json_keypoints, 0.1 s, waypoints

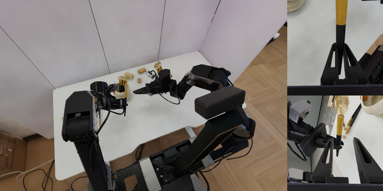R 383 64 165, 33 91 -25, 29 -35 -89, 35. L 349 144 133, 15 -66 -74, -51 -69 51, 12. Camera -44 193 802, 51 -21 -83, -37 -93 0
{"right": {"points": [343.5, -45.0, 194.7, 375.3, 73.9, 189.9, 391.3, 54.7, 140.6]}, "left": {"points": [330.2, 223.2, 221.6, 340.6, 133.1, 141.5, 356.6, 155.0, 125.2]}}

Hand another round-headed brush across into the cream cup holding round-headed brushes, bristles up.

{"right": {"points": [346.7, -36.6, 193.7, 377.2, 82.8, 192.0, 392.4, 65.0, 141.1]}, "left": {"points": [327.5, 216.8, 223.8, 340.4, 129.9, 141.5, 350.7, 143.5, 131.1]}}
